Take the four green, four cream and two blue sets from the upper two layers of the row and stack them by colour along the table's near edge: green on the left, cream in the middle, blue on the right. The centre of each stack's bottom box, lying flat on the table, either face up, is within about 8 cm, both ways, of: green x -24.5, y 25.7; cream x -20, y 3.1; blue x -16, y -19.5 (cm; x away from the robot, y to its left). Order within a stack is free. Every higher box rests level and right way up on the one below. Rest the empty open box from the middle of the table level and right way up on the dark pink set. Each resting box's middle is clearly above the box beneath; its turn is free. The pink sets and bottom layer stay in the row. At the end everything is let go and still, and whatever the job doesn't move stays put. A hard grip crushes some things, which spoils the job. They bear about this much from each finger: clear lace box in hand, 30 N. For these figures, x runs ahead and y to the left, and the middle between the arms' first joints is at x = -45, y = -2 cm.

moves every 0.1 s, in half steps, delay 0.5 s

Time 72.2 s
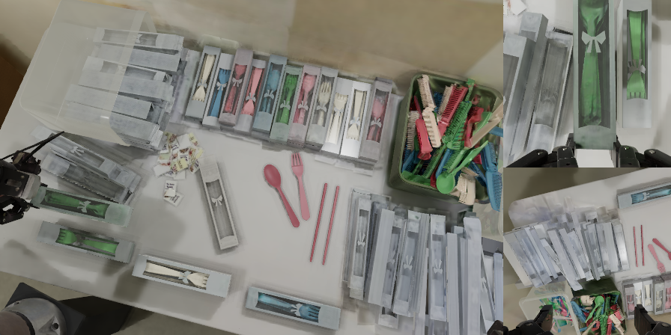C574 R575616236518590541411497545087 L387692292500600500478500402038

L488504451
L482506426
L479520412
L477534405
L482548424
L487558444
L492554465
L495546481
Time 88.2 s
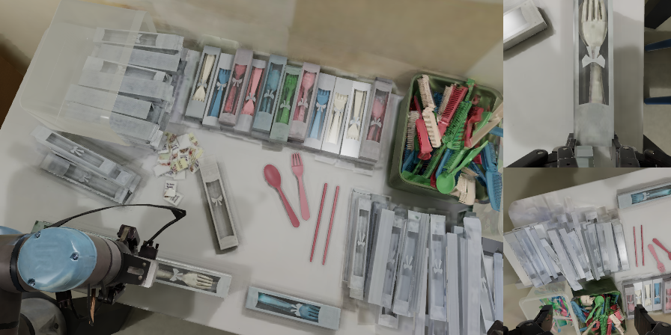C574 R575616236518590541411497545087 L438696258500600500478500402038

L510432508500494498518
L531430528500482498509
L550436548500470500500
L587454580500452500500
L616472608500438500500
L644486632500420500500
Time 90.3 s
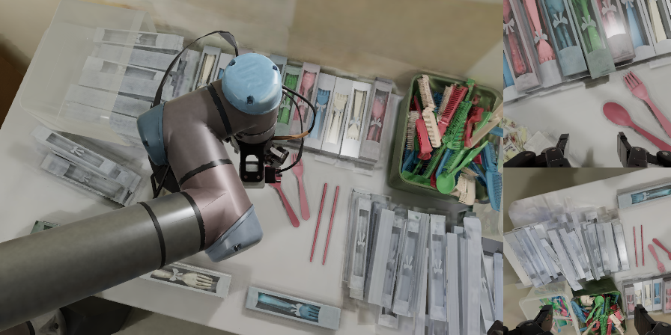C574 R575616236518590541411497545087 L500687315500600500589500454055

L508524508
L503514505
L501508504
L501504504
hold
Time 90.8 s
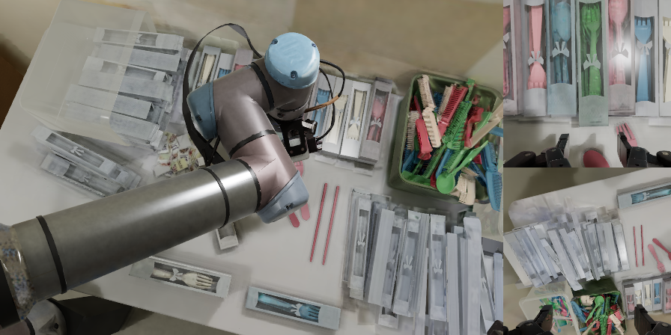C574 R575616236518590541411497545087 L511695326500600499597500476055

hold
hold
hold
hold
hold
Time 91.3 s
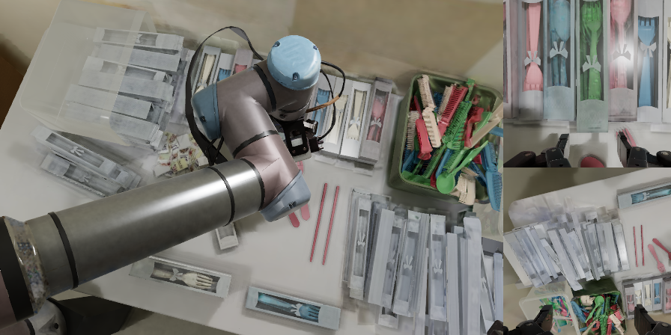C574 R575616236518590541411497545087 L512698327499600499597500478055

L500502498
L499504496
L499520496
L499536496
L499552496
L500562498
L500556500
L501546504
L501530504
L500520502
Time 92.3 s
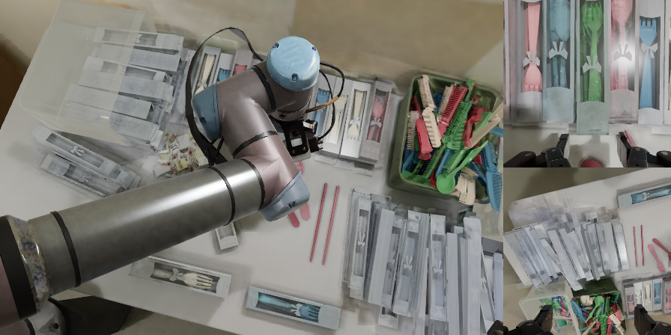C574 R575616236518590541411497545087 L512699327500600500598500478055

L499512502
L498506500
L498504500500498500475
L498502500500498500475
L498502500500500500475
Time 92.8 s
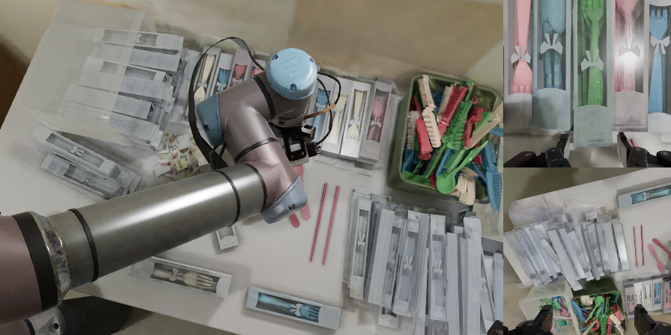C574 R575616236518590541411497545087 L512706327500600500598500478055

hold
L500478498500500500488
L499456496500500500492
L488418491500502500492
L481382488502502500492
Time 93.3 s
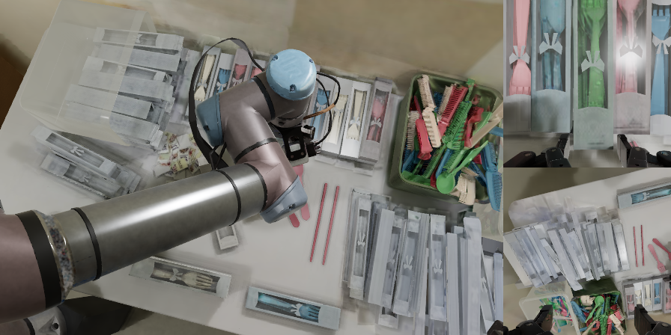C574 R575616236518590541411497545087 L512707328500600500598500478048

L447374478502510500490
L415378471502518500490
L367408458500530500490
L328440450500542500490
L297464443500556500490
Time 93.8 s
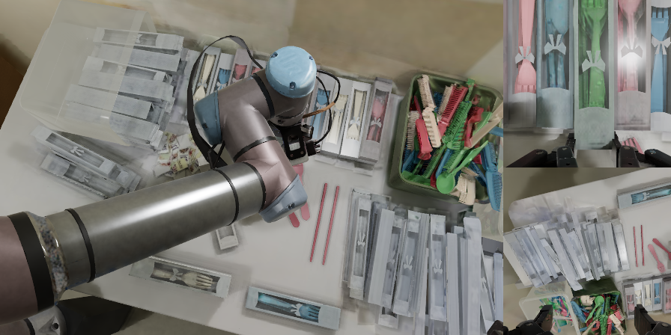C574 R575616236518590541411497545087 L511704327499600499598500478038

L280480437500568498490
L271490435500580498490
L266494432500590498490
L264496433500598498490
L264498431500604500490
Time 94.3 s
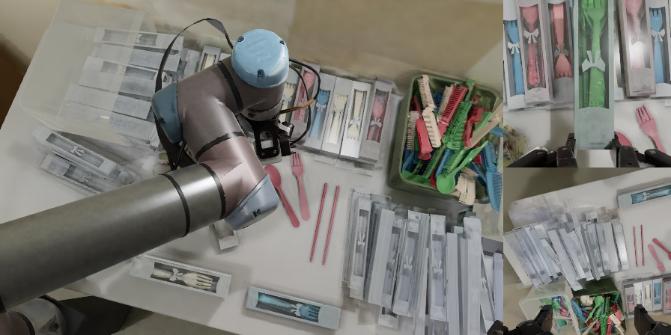C574 R575616236518590541411497545087 L497688323499600500595501468038

L262498431500608500490
L262500431500610500490
L262500431500608500490
L261502429500604500490
L264502431500596500490
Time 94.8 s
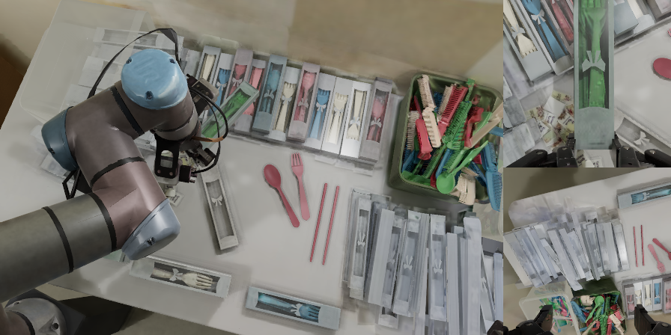C574 R575616236518590541411497545087 L462686313500600500573500432038

L266502430500590500490
L285500436500576500490
L305500439500566498490
L349500452500550498490
L385500464500540500490
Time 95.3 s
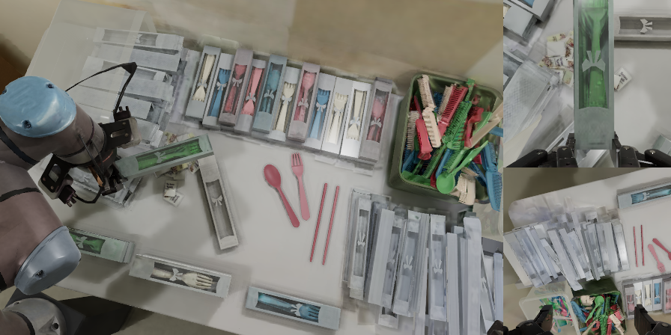C574 R575616236518590541411497545087 L426686303499600500525500403038

L427500476500526500490
L457500485500516500490
L477500491500510500490
L488500495
L493498497
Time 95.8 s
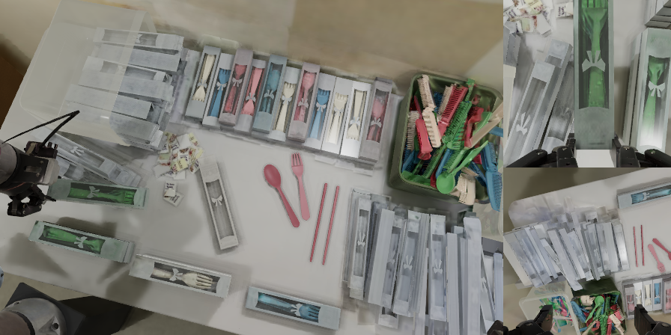C574 R575616236518590541411497545087 L395686294500600500487500401038

hold
hold
hold
hold
hold
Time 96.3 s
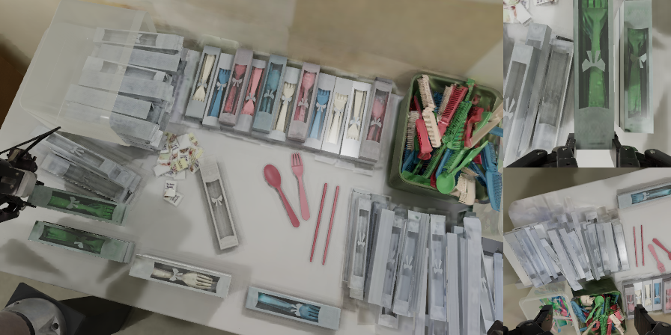C574 R575616236518590541411497545087 L388686292500600500478500402038

hold
L500500492
L497500480
L491504453
L484508426
L481522410
L479536404
L482550422
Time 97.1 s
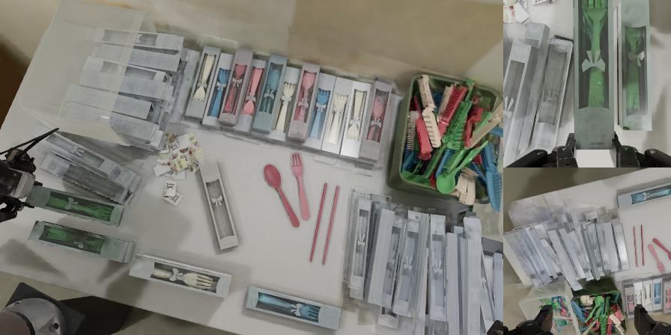C574 R575616236518590541411497545087 L387686292500600500477500403038

L486560442
L491556463
L495550479
L498536490
L499524496
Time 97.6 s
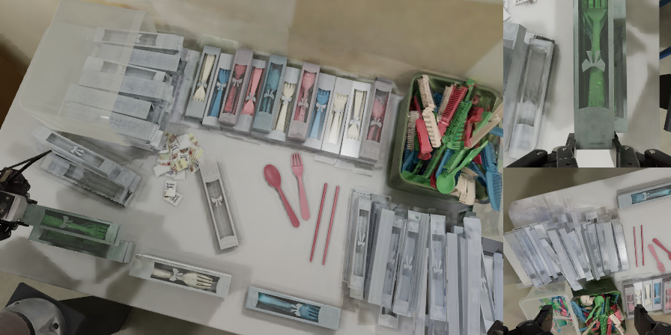C574 R575616236518590541411497545087 L385688281500600500477500403038

L500514498
L500508498
L500506498
hold
hold
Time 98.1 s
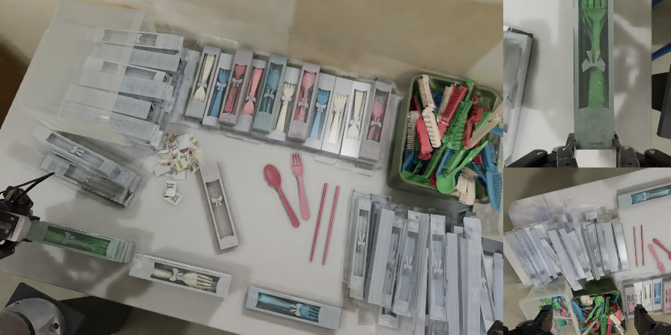C574 R575616236518590541411497545087 L384695276500600500477500403038

hold
hold
hold
hold
hold
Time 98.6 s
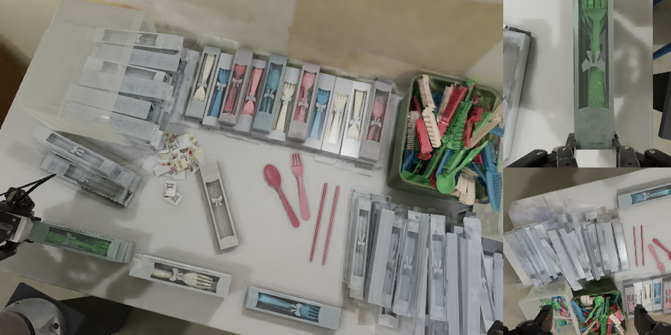C574 R575616236518590541411497545087 L384696276500600500477500403038

L500488500500498500517
L500476500500498500517
L505452503500498500517
L512430507500500500517
L538430520500500500509
L561434533
L605454553500496500500
L640470572500494500500
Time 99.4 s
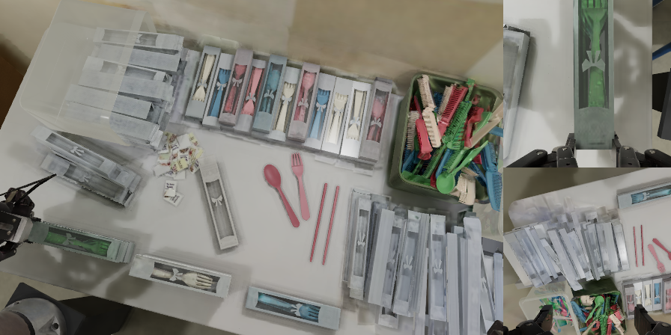C574 R575616236518590541411497545087 L384696275500600500478499403042

L675484590502482500500
L698492599502472500500
L712496606502454500500
L719500610502442500500
L722500612500424500500
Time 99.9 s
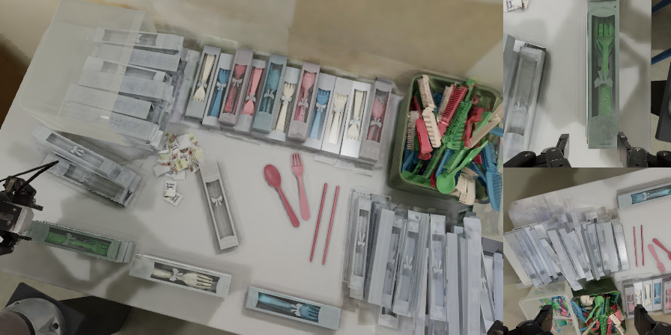C574 R575616236518590541411497545087 L391687279499600499478499402055

L724502613500412500500
L724502613500398500500
L724502613500388500500
L724502613502382500500
L724502613502380500500
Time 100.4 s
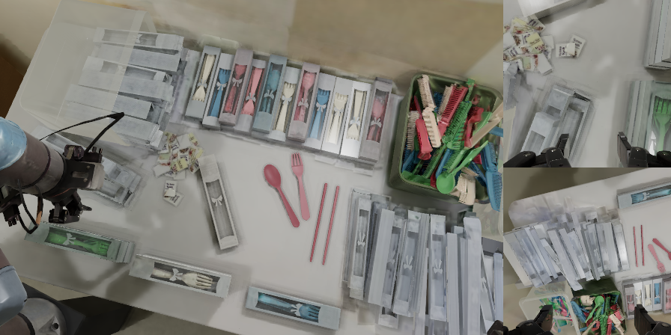C574 R575616236518590541411497545087 L419685294499600500496500400055

L724506613502382500500
L724510613502386500500
L717522611500394500500
L710534606500404500500
L680546593500420500500
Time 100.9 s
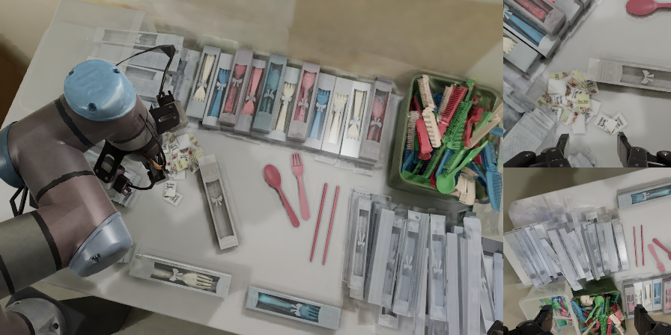C574 R575616236518590541411497545087 L453685311499600499547500412055

L654554579500434500500
L610558556500452500500
L573556538500466500500
L542548523500478500500
L524536513502488500500
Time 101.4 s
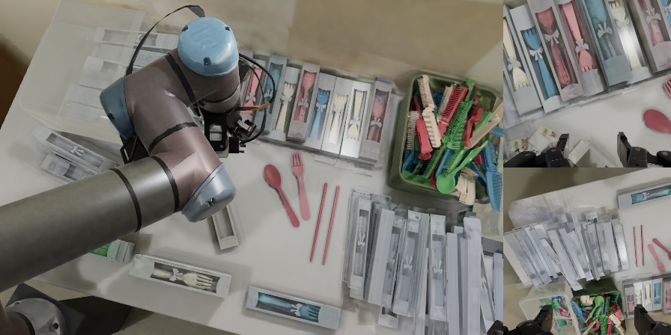C574 R575616236518590541411497545087 L486687327500600500588500452055

L512524507502494500500
L507514504
L505508503
L502504501
hold
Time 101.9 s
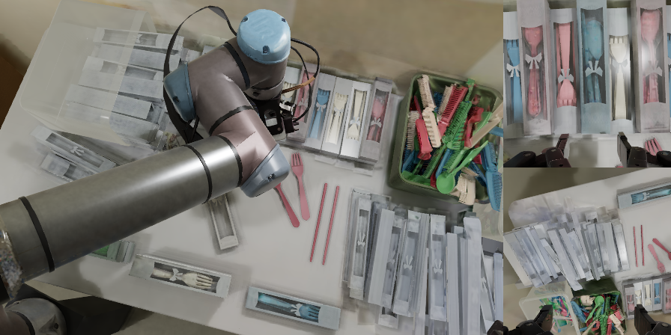C574 R575616236518590541411497545087 L502695335500600499597500475055

hold
hold
hold
L498502500
L498506500
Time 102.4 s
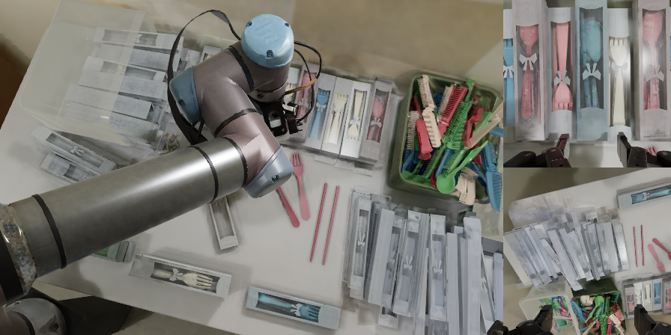C574 R575616236518590541411497545087 L503697336500600500597500477055

L498522500
L498536500
L498550500
L498560500
L498552500
L498544500
L498528500
L498516500
L498508500498500500475
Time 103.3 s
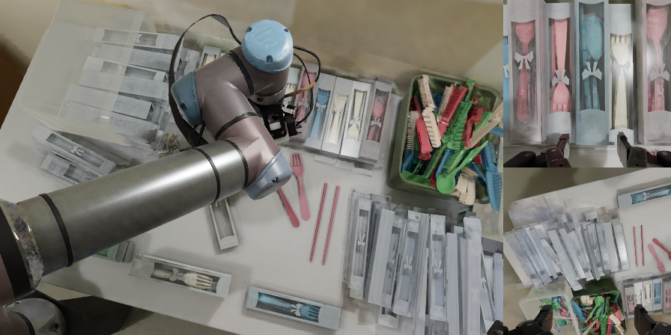C574 R575616236518590541411497545087 L503701336500600500597500477055

L498504500498500500475
L500500500498500500475
hold
L500478498500500500488
L499460496500500500492
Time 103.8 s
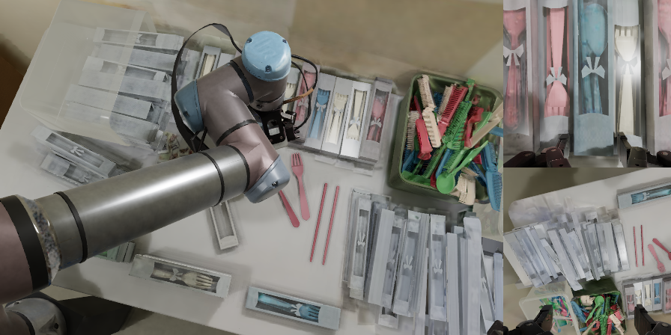C574 R575616236518590541411497545087 L503707336500600500597500477055

L498434484500502500492
L500408473501506498492
L500414438501522498490
L500426405501538498490
L499448356500564500490
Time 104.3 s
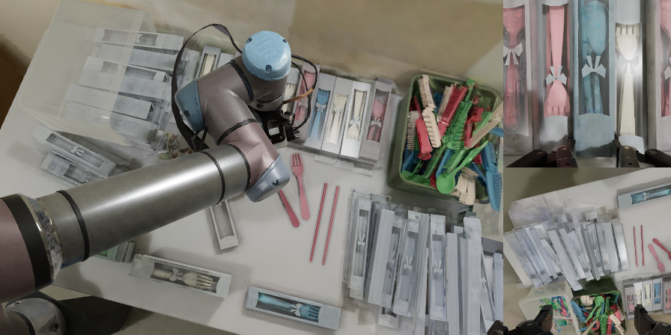C574 R575616236518590541411497545087 L503708336499600499597501477038

L498468320500586500490
L497480289500612500490
L497488271500630498490
L497492260500644498490
L495496254500652498490
